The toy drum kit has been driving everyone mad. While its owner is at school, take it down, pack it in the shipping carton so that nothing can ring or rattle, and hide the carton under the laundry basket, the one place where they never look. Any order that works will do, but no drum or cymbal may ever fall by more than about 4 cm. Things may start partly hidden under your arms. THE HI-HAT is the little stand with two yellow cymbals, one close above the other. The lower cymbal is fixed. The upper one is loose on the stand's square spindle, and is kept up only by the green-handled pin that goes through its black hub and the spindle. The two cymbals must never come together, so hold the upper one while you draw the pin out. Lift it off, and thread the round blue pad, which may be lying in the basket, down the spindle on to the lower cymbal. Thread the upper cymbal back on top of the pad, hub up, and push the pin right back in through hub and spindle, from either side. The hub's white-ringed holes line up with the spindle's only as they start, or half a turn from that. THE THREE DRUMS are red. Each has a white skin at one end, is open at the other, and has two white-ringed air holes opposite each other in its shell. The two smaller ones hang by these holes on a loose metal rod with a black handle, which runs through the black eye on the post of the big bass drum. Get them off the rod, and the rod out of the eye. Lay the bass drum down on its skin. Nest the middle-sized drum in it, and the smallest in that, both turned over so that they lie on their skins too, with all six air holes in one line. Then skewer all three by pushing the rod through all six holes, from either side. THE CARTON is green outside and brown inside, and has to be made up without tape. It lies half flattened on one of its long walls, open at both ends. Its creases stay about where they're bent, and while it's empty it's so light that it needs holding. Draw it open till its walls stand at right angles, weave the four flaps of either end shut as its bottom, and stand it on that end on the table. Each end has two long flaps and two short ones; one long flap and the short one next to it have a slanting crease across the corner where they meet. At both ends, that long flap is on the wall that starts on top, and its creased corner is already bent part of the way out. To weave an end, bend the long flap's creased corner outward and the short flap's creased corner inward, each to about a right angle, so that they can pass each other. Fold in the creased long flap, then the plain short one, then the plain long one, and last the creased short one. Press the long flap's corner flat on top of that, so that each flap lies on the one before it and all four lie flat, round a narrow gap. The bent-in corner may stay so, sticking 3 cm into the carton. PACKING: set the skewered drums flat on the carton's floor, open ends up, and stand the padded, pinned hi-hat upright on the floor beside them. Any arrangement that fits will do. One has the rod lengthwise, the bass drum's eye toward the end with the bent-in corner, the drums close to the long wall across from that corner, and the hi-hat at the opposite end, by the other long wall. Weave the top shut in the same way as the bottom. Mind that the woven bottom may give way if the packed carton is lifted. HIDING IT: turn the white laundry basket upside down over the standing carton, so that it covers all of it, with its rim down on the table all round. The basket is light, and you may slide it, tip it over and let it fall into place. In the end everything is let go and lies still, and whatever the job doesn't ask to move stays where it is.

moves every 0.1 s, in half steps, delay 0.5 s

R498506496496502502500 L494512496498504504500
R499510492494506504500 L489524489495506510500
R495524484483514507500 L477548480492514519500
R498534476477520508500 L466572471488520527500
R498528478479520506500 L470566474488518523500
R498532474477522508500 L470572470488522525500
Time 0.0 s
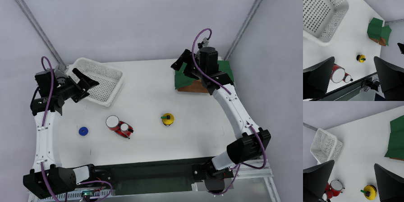C562 R536667385465547581584554505092 L433669357535553577567428518092

R500534472475526508500 L471574466488526529500
R502534472475526508500 L472568468490526527500
R502536468473528508494 L467576465488526529494
R503538466471528510494 L465580463486526531494
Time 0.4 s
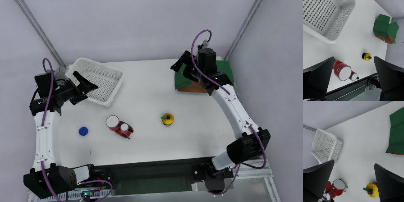C562 R536670383467552579582557497092 L429675355534558574573434519092

R504536470473528508500 L465574465488524531495
R503540466471528510493 L461578465485526533493
R501542466469530510493 L459580465485526535494
R502542468471528508495 L460574467488524531495
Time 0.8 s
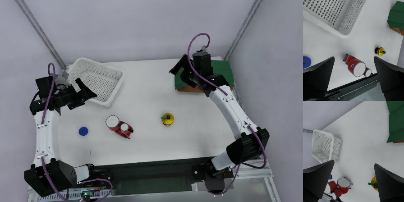C562 R534676379472560575579559483092 L425685351533566567582444515091

R500546468469528508492 L459578463486524531494
R503550466469530508493 L457578463485526533494
R502550470469526506495 L458570467488524531500
R500554468467528506492 L456574467487526533500
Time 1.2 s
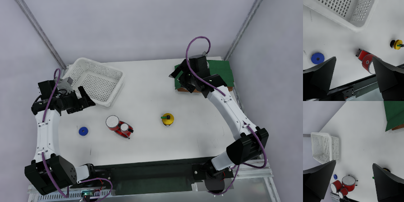C562 R534680375476568569573559467083 L421695346530575559589456509083

R501554466467528506493 L454576466487526533500
R500550468470526504495 L456568475490524531500
R501552464467528506493 L452570474489524533500
R501554462465530505493 L450572476491526535500
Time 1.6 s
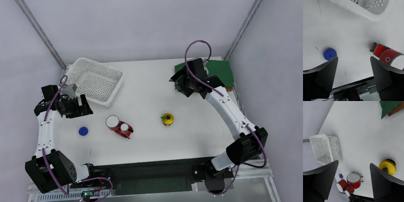C562 R533685370480575562565558451073 L416706341525583550595469502076

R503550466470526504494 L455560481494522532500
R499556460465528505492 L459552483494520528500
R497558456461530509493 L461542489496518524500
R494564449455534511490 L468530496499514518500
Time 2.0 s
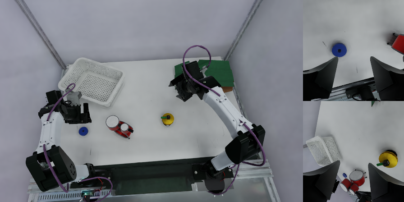C562 R531691366482582554556553437065 L412718335519589541598481494076

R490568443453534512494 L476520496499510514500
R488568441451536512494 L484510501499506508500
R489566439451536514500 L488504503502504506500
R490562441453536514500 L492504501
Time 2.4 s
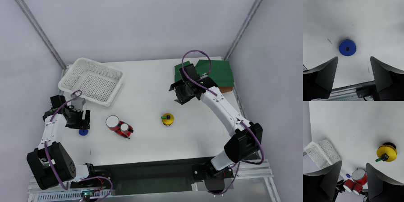C562 R531697362485588545545546424055 L407727331512593535599493485076

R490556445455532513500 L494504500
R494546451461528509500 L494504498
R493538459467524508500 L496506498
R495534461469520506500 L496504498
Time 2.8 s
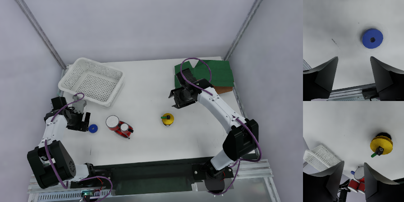C562 R530705356485594529530533410046 L404729330508594533598499481076

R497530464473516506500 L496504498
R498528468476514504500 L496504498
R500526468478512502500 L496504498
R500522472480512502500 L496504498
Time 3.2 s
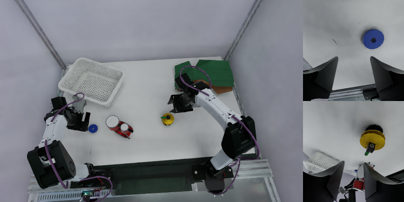C562 R528712350482597515514518403046 L404729330507594534598499480076

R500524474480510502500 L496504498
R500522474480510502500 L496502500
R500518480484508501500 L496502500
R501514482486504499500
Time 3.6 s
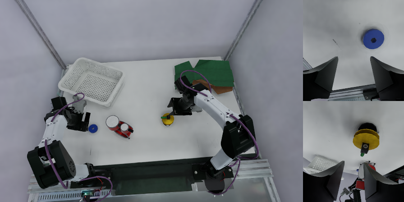C562 R527716347480598508506510401046 L404730330507594534598500480076

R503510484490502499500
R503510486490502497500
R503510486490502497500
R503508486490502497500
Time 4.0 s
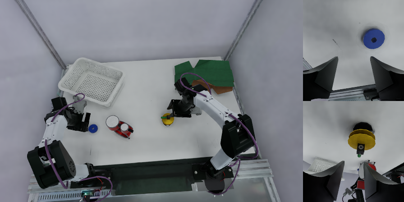C562 R527718345478597504502504400046 L404730330507594534598500480076

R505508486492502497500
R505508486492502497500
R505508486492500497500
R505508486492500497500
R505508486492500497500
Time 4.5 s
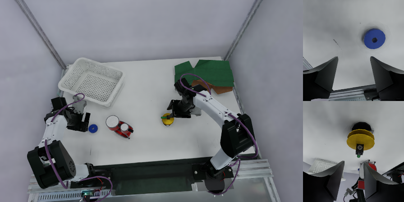C562 R527718345477597503500503400046 L404730330507594534598500479076

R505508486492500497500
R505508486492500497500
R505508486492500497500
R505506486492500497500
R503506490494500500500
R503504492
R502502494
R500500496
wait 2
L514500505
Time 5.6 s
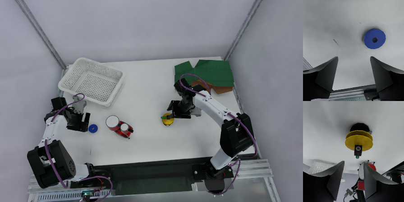C562 R527719344478597501500501400046 L403730330507594534598500480076

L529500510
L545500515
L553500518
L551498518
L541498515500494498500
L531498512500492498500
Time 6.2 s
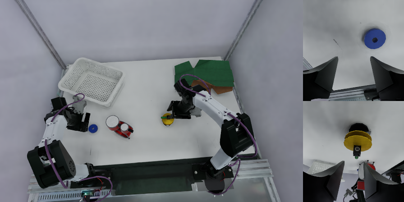C562 R527719343478597500500500400046 L403730330507594534598501480076

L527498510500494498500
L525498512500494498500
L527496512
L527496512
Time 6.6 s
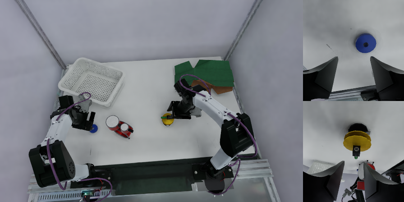C562 R527719343478597500500500400046 L410730332507594533597501477076

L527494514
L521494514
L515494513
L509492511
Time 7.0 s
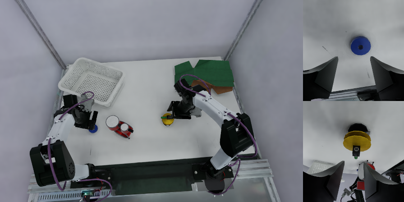C562 R527719343478598500500500400046 L413731333507594532598500478076

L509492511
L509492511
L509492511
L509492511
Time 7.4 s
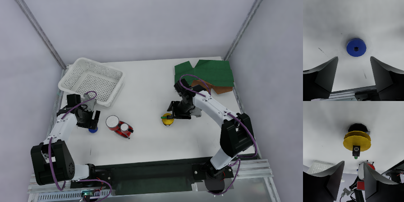C562 R527719343478598500500500400046 L416731333507595532598500479076

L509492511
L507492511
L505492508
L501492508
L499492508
